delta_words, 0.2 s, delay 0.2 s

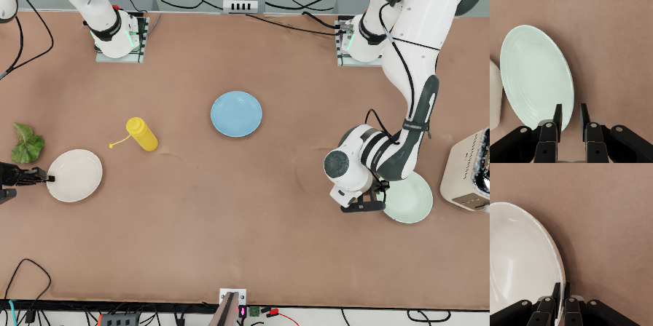R -705 1030 281, 46 88 12, -86 48 -20, 8. L 443 985 226, 60 80 -2, -80 60 2, 23. Camera 1051, 0 95 32, 100 0 0

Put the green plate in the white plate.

R left 1 up 1 near 7 tipnear 1 tipright 1 close 8 L right 0 tipaway 0 open 1
